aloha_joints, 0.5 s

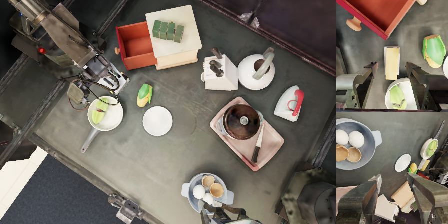R joints 40 -17 38 -31 45 -48, -161 -151 186, 0 57 -82, -27 79 55, 41. L joints -9 -16 55 9 52 84, -3 263 64, 9 -2 -100, -12 -99 1, 53. Camera -101 1 726, 14 9 -99, 53 -84 0
[-0.153, -0.277, 0.965, 0.161, 0.916, 1.459, 0.84, 0.703, -0.294, 0.658, -0.542, 0.779, -0.831, 0.65]

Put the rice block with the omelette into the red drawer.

[-0.170, -0.195, 0.999, 0.165, 0.827, 1.438, 0.85, 0.703, -0.294, 0.658, -0.542, 0.779, -0.831, 0.66]
